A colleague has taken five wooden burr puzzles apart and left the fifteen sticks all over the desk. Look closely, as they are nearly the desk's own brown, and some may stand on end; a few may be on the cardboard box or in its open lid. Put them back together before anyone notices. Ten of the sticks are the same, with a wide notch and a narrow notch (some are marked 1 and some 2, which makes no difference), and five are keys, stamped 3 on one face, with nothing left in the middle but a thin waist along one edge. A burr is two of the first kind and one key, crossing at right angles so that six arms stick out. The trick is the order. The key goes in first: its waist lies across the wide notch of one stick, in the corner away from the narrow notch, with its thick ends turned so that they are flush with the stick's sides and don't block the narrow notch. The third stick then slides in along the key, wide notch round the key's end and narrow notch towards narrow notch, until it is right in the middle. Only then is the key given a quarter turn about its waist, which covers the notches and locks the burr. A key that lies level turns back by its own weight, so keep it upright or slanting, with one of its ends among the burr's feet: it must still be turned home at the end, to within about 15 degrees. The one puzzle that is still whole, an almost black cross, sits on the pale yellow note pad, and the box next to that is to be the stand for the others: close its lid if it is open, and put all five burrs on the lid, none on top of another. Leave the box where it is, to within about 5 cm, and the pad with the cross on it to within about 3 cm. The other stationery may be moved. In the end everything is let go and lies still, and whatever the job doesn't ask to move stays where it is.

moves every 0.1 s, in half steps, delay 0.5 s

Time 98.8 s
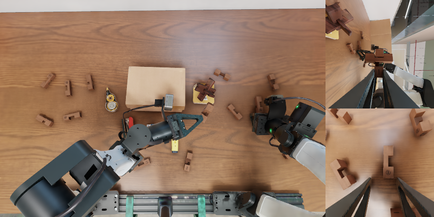C576 R589673293496584554600503503053 L530634282595500532501400496018

R511496516
R509496512
R509496512
R509496512
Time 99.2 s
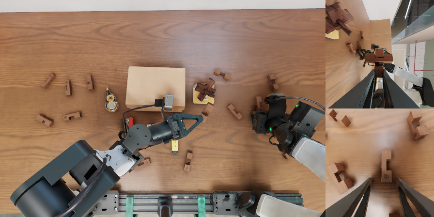C576 R590673295497583555600502503053 L530634282595500532501400496018

R509496512
R507496511
R505496508
R503496507
R502496504
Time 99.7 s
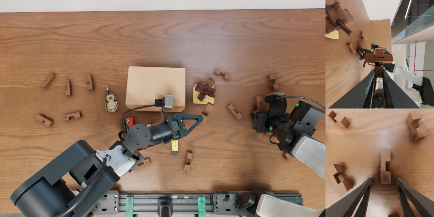C576 R591673296497583555600502503053 L530634282595500532501400496018

R502496504
R501496503
R500494504
R501496503
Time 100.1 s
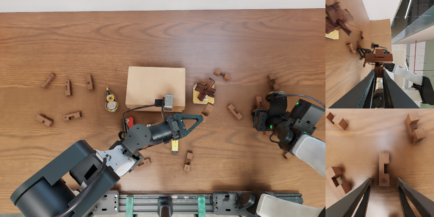C576 R591673296498583555600501501053 L530634282595500532501400496018

R501496503
hold
hold
hold
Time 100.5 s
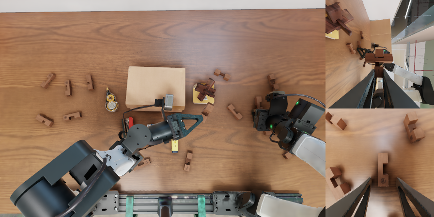C576 R591673296499584555600501501053 L530634282595500532501400496018

hold
R499496502
R499494502
R500494500502500501460
R499494502503500499460
R499496502503500499468
R500496500503500499483
R498496499503500499483
R500496500503500499483
R498486499
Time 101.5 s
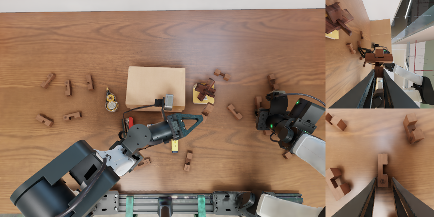C576 R592673297499584555600501501018 L530634282595500532501400496018

R498478499
R498460499
R498448499
R484438500493490503490
R467436497488478504490
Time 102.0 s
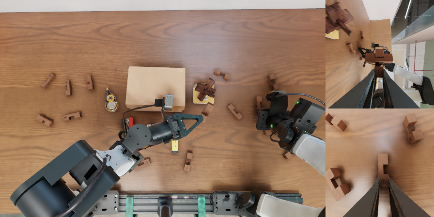C576 R592672297499583556600500501018 L530634282595500532501400496018

R452428511493466503490
R445414525503458499490
R438402533508452498490
R431396529509450496490
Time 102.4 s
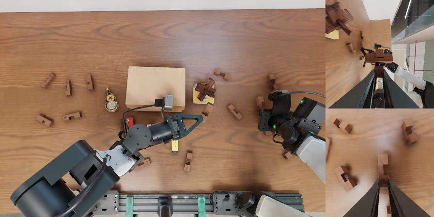C576 R590666295498585552600502501018 L530634282595500532501400496018

R425396520511448497490
R422396514511448497490
R417398502512446500490
R417400494512446500490
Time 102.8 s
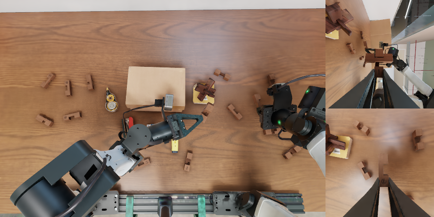C576 R582654295487588545598505519018 L530634282595500532501400496018

R416404484513446501490
R415406479516446500490
R417412471518446501490
R419418468521446501490
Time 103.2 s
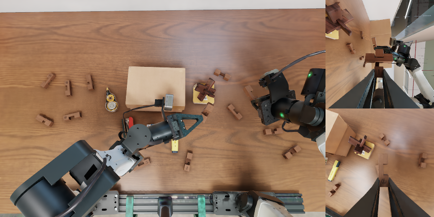C576 R569638296476588542590504544018 L530634282595500532501400496018

R425434473522454502490
R428450480523462500490
R453470486515476502490
R465494484508484502490
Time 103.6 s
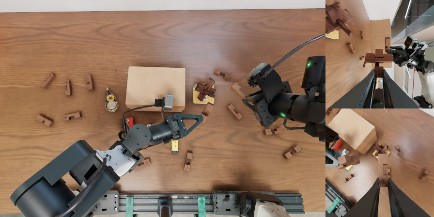C576 R556623292465586538575501566018 L530634282595500532501400496018

R471512482502486501490
R471524475497486501490
R476534474492490502490
R480532479493492500490
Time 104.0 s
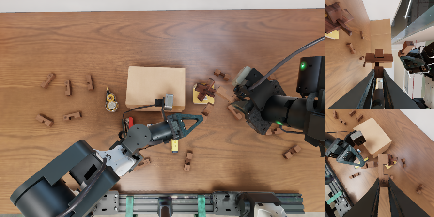C576 R545614288457582539559493580018 L530634282595500532501400496018

R484528481493492500490
R485526482493494500490
R487526483493496500490
R487526483495496501490
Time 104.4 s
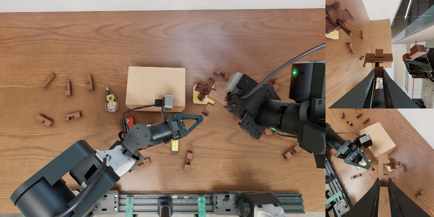C576 R541615286455581538555491583018 L530634282595500532501400496018

R489526484493496500490
R492524486493498500490
R496520491493498500490
R497520493493500500490
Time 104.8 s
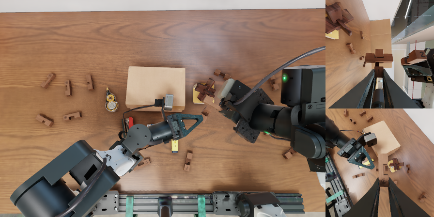C576 R539617284454581535551492585018 L530634282595500532501400496018

R499518495
R499518495
R499518495
R499514495
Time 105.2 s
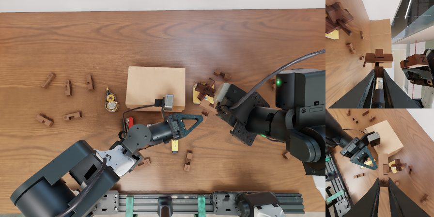C576 R538618282453581534550492586018 L530634282595500532501400496018

R499510497
R498506499
R498504499
R498504499
hold
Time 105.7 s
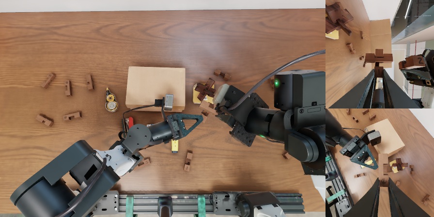C576 R538619282453582533550494586018 L530634282595500532501400496018

hold
hold
hold
hold
R499508502506500501490
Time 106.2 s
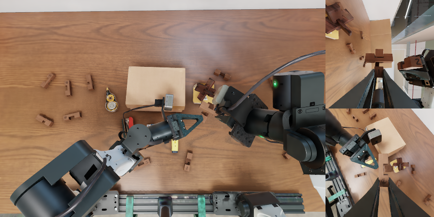C576 R538620281453582532550495586018 L530634282595500532501400496018

R499512502510502503490
R499514497510502503490
R500506496512502503490
R500504496514502504490
R500506496512504503490
R500502496508502502490
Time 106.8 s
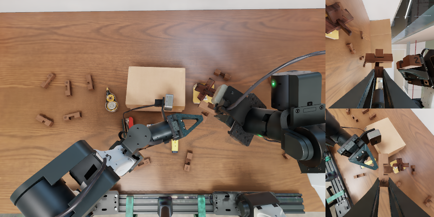C576 R537622282452581534550494586018 L530634282595500532501400496018

R502498497
R503494499
R503492499
R503492499
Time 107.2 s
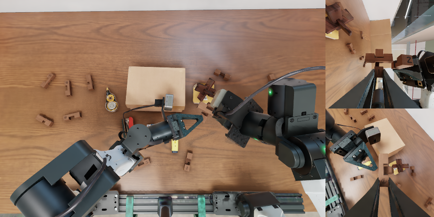C576 R537625282451578539551489585018 L530634282595500532501400496018

R503492499
R503492499
R502494501
R502498501
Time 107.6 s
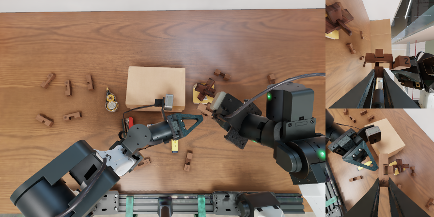C576 R537625282451578540551489585018 L530634282595500532501400496018

hold
hold
R504496500502502501490
R507494500
R504494500
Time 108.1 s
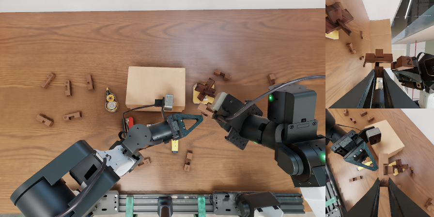C576 R537624282451577541551488585018 L530634282595500532501400496018

R504498500
hold
hold
hold
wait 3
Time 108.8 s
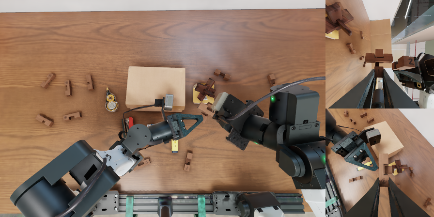C576 R537624282451576542552487585018 L530634282595500532501400496018

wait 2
R500506500
R501512503497498498490
R500516504492498498490
R500522504489500498490
R500522504489500498490
R500520504492500498490
R499520506491500499490
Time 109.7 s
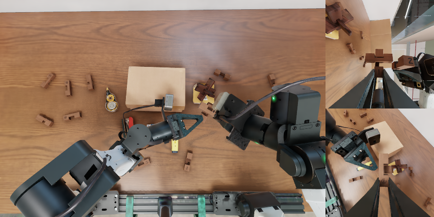C576 R537624282451576542552487585018 L530634282595500532501400496018

R500522504491500499490
R501516505494500499490
R504510505
R505508503
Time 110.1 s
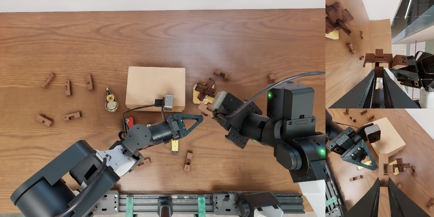C576 R537627282451579538552491585018 L530634282595500532501400496018

R502506504
R501506503
R501506503
R501506503
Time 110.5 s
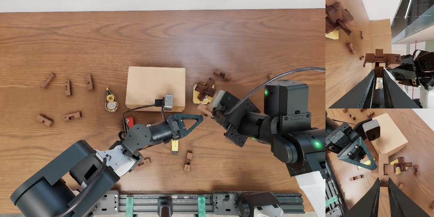C576 R538629283451580536552493585018 L530634282595500532501400496018

R501506503
R502504501
hold
hold
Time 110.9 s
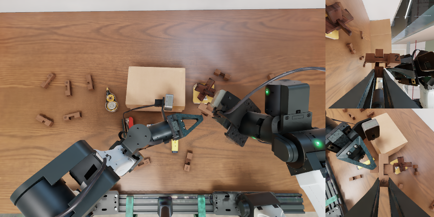C576 R538629283451580536552493585018 L530634282595500532501400496018

hold
R502504501498500499490
R501506503496500500490
R501508503
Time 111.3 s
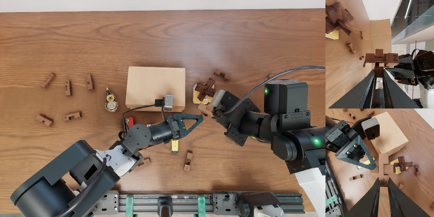C576 R538629283451580535551494586018 L530634282595500532501400496018

R501506503497502498490
R501508503497502498490
R501512503494500499490
R497510501
R494506499 L498494499
R494502499 L499490497
R497502498 L499490497
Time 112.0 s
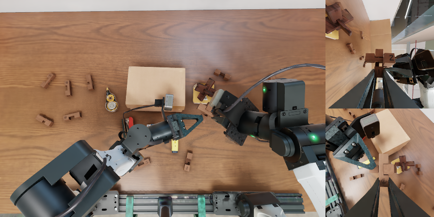C576 R538631283451581533551496586018 L530634282595500532501400497018

L498490499
L498492499
L498492499
L499492497
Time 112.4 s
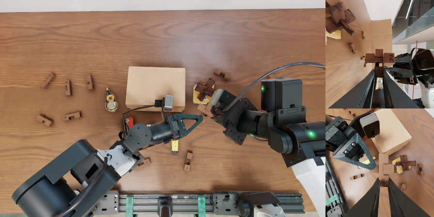C576 R538632283451582531551498586018 L530635282595501533502400497018

L498492499
L500492500
L500492500
L500492500
L500492500
L500492500
L502492501
R498498499 L502492501
R497494498 L502492501
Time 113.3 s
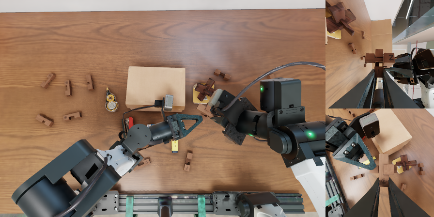C576 R538632283452582531552498586018 L530635282595501533502400498018

R497494498 L502494501
R501494498 L502510501
R501494498 L502510501
R501494498 L502510501
R500494500 L502508501
R500494500 L502508501
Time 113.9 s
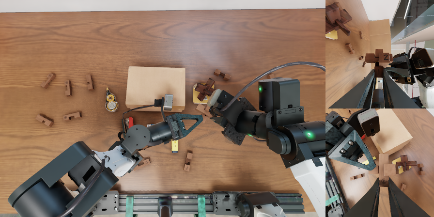C576 R537632283452582531552498586018 L529633282595499533500400496018

R500494500 L501508503
R500494500 L501508503
R499494502 L502508501
R498492503 L501508503
R499492502 L501508503
R498492503 L500508500
R498494503 L500510500
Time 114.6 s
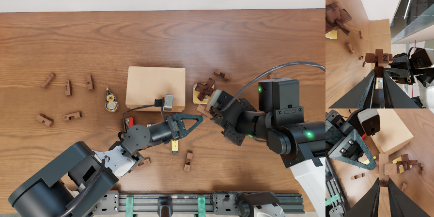C576 R537632282453583530552498586018 L530633281595499532500400496018

R499494502 L500510500
R497494501 L500510500
R497494501 L500506500
R497496501
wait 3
R499504502499500502490
